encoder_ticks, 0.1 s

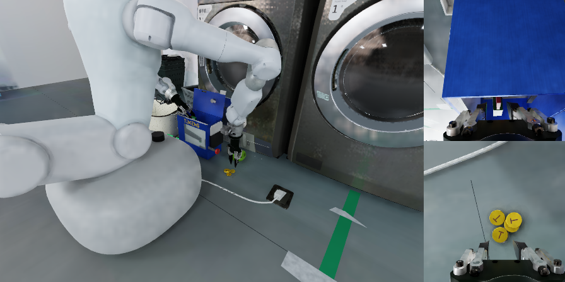R joints 9 54 -95 78 -30 12 -38, 399 -228 56, 0 0 -100, 27 96 0, 36. L joints 5 -40 64 -67 133 22 -50, 448 117 222, 0 -85 -53, 100 0 0, 29. Camera -395 -740 728, 67 56 -49, 64 -77 0
2154,2661,965,2933,1701,2182,1611,36,2110,1592,2781,1289,3560,2296,1485,29

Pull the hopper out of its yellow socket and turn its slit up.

2154,2661,966,2933,1701,2182,1610,36,2110,1590,2781,1292,3558,2296,1480,0
